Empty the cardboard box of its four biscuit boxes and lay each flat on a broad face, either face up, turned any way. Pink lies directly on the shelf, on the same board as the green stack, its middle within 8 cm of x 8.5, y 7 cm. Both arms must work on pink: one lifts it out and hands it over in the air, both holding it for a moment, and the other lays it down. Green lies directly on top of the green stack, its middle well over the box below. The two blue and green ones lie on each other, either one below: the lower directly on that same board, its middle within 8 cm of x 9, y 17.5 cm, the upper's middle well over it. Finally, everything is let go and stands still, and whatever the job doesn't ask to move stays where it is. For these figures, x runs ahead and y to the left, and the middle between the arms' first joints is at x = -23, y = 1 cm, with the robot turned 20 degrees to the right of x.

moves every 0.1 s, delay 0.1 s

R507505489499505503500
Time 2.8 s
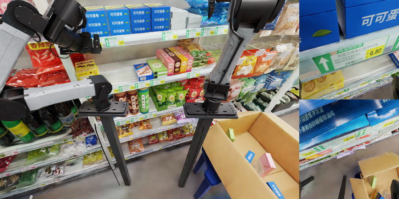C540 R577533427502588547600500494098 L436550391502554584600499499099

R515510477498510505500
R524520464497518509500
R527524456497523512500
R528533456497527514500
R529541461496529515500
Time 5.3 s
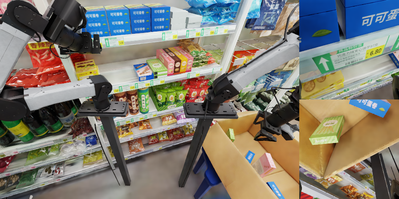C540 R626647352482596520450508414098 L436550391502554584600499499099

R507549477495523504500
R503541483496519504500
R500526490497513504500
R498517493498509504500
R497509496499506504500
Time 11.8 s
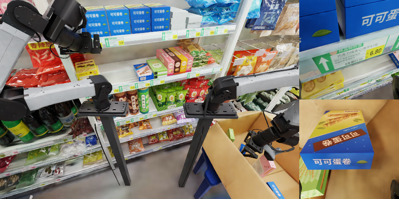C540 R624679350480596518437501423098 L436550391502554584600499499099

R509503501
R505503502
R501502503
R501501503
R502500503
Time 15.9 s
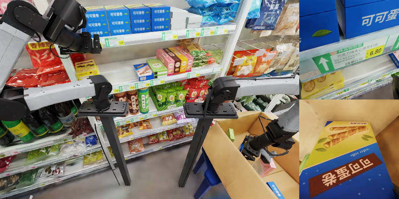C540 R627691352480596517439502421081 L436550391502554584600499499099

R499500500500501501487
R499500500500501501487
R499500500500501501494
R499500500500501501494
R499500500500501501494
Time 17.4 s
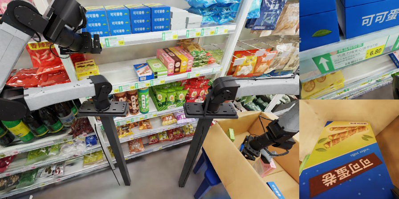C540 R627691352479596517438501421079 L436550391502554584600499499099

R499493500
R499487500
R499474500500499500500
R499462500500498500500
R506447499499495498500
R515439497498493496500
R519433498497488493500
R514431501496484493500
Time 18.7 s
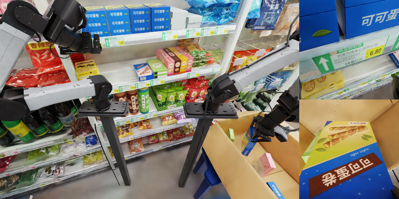C540 R628653356485598509458502409079 L436550391502554584600499499099

R460430535500468499500
R447436537501467502500
R440441536502467503500
R433446534503467504500
R428449533504467505500
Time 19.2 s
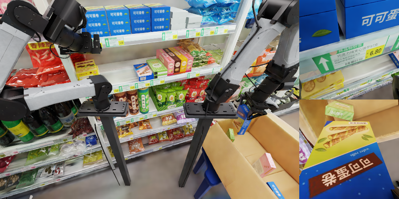C540 R614628372485599504497503400079 L436550391502554584600499499099

R425452530505467505500
R423455527507467506500
R421458522508468507500
R420460518509469507500
R420462512509470507500
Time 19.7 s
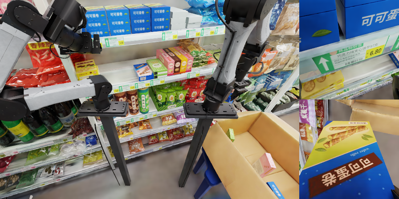C540 R589610386484599502542508410079 L436550391502554584600499499099

R420463507510471508500
R423464500510473509500
R426465496511474509500
R430464493512474509500
R433462494515474509500
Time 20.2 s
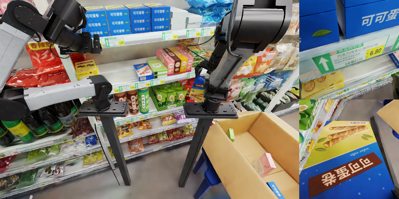C540 R560596390479598506577520440079 L436550391502554584600499499099

R437459495518475510500
R439457497520476512500
R440456496522476514500
R439455497523475515500
R436453499527476518500
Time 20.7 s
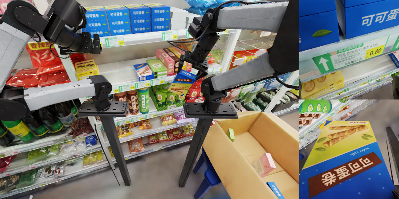C540 R536584385468594512592534482079 L436550391502554584600499499099

R434451505530477520500
R428447512535479523500
R422443518539480526500
R416440520542483529500
R412438522544486530500
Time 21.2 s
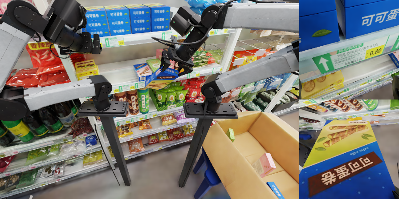C540 R513575379449584517584545529079 L436550391502554584600499499099

R412443522545490528500
R414447522545494527500
R421453523546499525500
R429457524546502524500
R439460527544506523500
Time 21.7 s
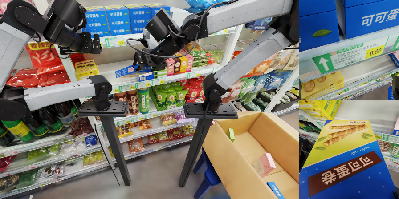C540 R485571381435566537570534563079 L436550391502554584600499499099

R447461530542509522500
R459466535538512521500
R468469538535513520500
R480474540530514519500
R487478541526514518500
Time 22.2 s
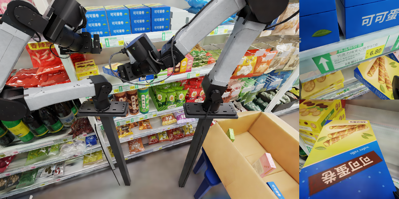C540 R469577389435544562572507569079 L436550391502554584600499499099

R496481537521512515500
R501483533517511513500
R502477523513508513500
R501473517511506513500
R500469512509504513500
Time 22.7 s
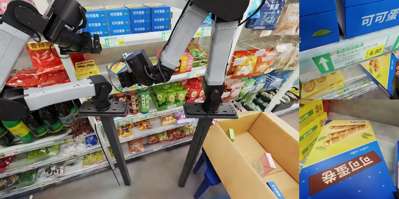C540 R467585399442533575578495563079 L436550391502554584600499499099

R500469509507504513500
R501471508506503512500
R502473507506503511500
R502474507505503511500
R502475507505503510500
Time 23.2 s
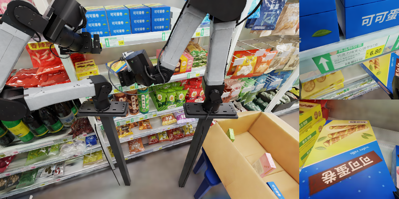C540 R467583400442530576578496562079 L436550391502554584600499499099

R502475507505503510500
R502475507505503510500
R502475507505503510500
R502475507505503510500
R502475507505503510500
R501476505505502510500
R499478503504501510500
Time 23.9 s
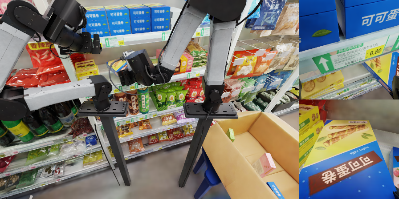C540 R468583402443528577579495561079 L436550391502554584600499499099

R498480502503500509500
R497481501502500508500
R498483501501500508500
R497483501501500508500
R497484501501500508500
R497483500501500508500
R497483500501500508500
R497484500501500508500
R497484500501500508500
R497484500501500508500
R497483500501500508500
R497484500501500508500
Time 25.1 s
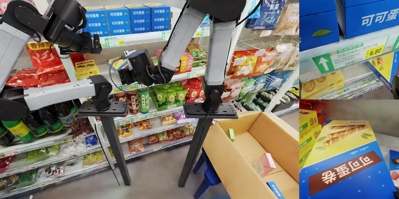C540 R468581402443525578580495560079 L436550391502554584600499499099

R497485500501500507500
R497486500501500507500
R498486500501499506500
R497487500501499506500
R497487499501499506500
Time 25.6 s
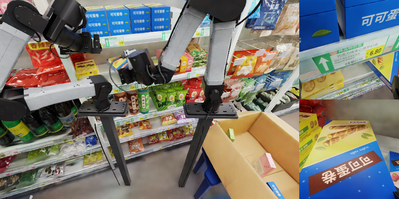C540 R468580402443524579580496559079 L436550391502554584600499499099

R497487499501499506500
R498488499501499505500
R498488499501499505500
R498489499500499505500
R498488499500499505500
R498488499500499505500
R498488499500499505500
R498489499500499505500
R498489499500499505500
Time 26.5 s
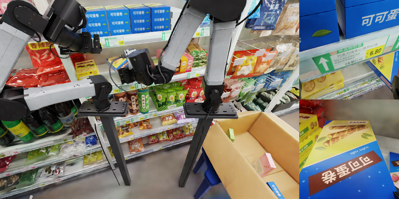C540 R468580402443524579580497559079 L436550391502554584600499499099

R498490499500499504500
R498492499500499504500
R498492499500499504500
R498493499500499504500
R498493499500499504500
R498493499500499504500
R492498503500500503500
R487502507499500503500
R477511514497500502500
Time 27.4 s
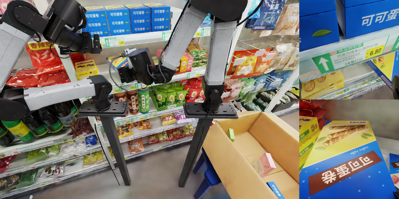C540 R468579403443523579581498559079 L436550391502554584600499499099

R466519519496500501500
R468514513496499503500
R467515512496498503500
R466517513495498504500
R469514512496498504500
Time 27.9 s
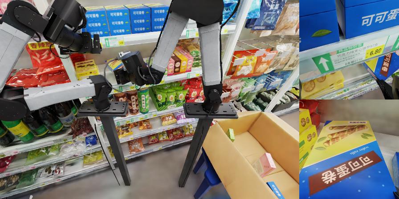C540 R461586409447526581583496556079 L436550391502554584600499499099

R469517514496500503500
R468518514497501503500
R464520519497502503500
R469523519497503502500
R478519514497502502500
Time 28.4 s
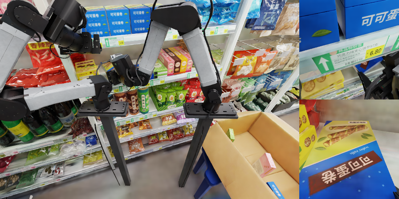C540 R451592416449527582585499553079 L436550391502554584600499499099

R482518511497502501500
R484518509
R484518509498502500500
R486520508
R489520506
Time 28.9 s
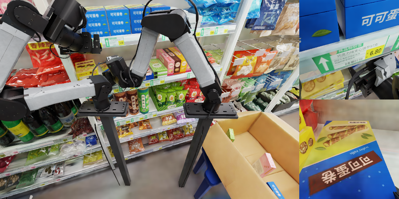C540 R445595421451526583586501551079 L436550391502554584600499499099

R491518506
R492515505
R492514506
R491515505498502499500
R491515505
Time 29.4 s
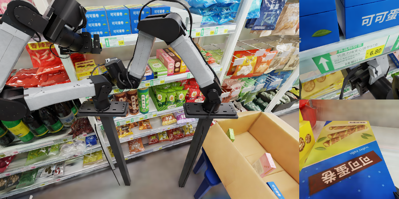C540 R443598422451526583586501550079 L436550391502554584600499499099

R492515504
R495514503
R497514503
R497513502
R497513502
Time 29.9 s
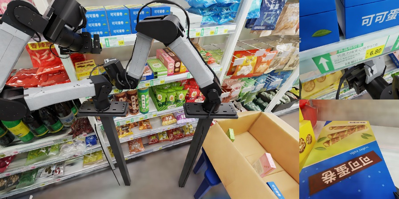C540 R442599423452526583587501550079 L436550391502554584600499499099

R497513502
R497512502
R497512502
R499511502
R499509502
R499508501
R499508501
R499507502
R499507501
R499507501
R499508501
R499508501
R499507501
R499507501
R499507501
R499508501
R499508501
R499507501
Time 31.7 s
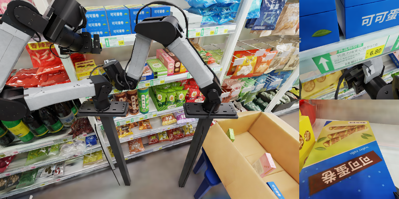C540 R441601423452527584587501549079 L436550391502554584600499499099

R499505501
R499504501
R499504501
R499504501
R499504501500500500519
R499504501500500500519
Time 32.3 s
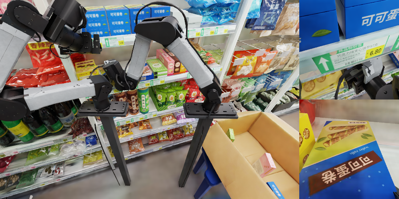C540 R441601423452528583587501549082 L436550391502554584600499499099

R499504501500500500512
R498504500
R497504499
R497504499
R499500496
R500497493
R502492487500498500500
R505486483499497499500
R508481477500495499500
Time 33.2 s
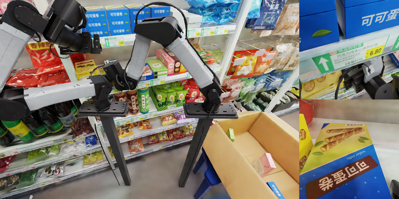C540 R442601423454528584588500548097 L436550391502554584600499499099

R509473472500494500500
R511471470502493499500
R514474470503492497500
R523478474506493491500
R529479477509493487500
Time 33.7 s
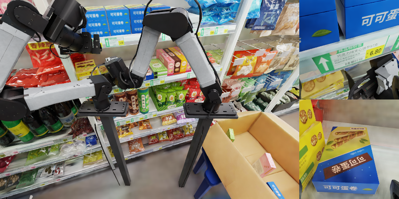C540 R446594415449528582585499553097 L436550391502554584600499499099

R538477481510495485500
R545477484509496484500
R554478484506498485500
R562483483502499485500
R569493481496501485500
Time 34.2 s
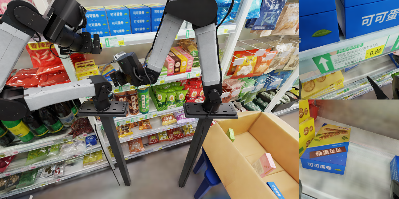C540 R463586410450528582582483555097 L436550391502554584600499499099

R574502480492502485500
R576512481487504487500
R578520481483505487500
R578528482480507488500
R579534483477509488500
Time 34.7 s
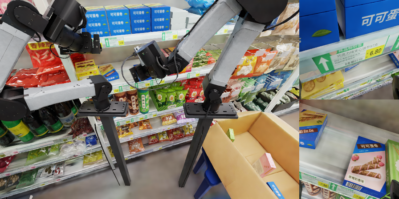C540 R488580404457539581583482553097 L436550391502554584600499499099

R582543484473511489500
R585549485470512488500
R586554484467514489500
R585557482466516489500
R581558479465517491500
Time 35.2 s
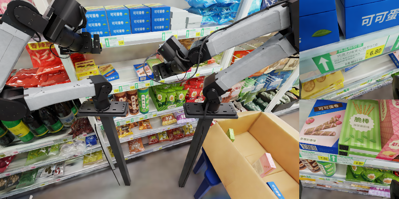C540 R517586404474560575592493538097 L436550391502554584600499499099

R576557476465517492500
R569552473467517495500
R562547472468516496500
R555542471470514498500
R550538471472513500500
